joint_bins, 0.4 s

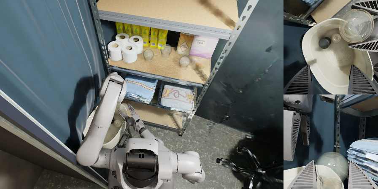R joints -53 -26 -51 -109 14 1 -13, 481 172 360, 76 65 -5, 65 -76 -1, 85. L joints -93 -21 -172 -106 -135 22 -34, 456 288 394, 0 20 -98, -74 -66 -13, 105. Camera -182 -8 1538, 56 3 -83, 6 -100 1

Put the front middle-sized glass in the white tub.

135 150 114 159 116 140 123 170 128 128 128 128 128 128 128 224
